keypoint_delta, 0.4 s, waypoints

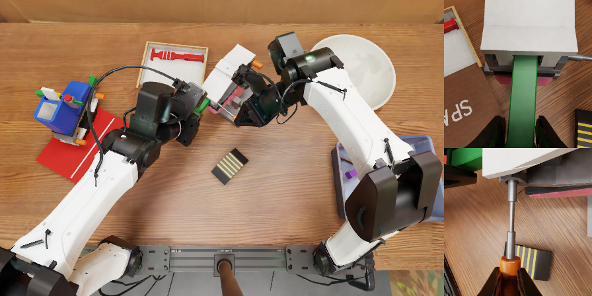R 52 631 271, -61 79 -9, 55 49 68, 13. L -61 638 287, 42 70 57, 81 -2 -58, 20. Camera 816, 1 95 30, 100 -1 0

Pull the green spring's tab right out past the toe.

R517496487507507514493494496 L501494501488499510520498489
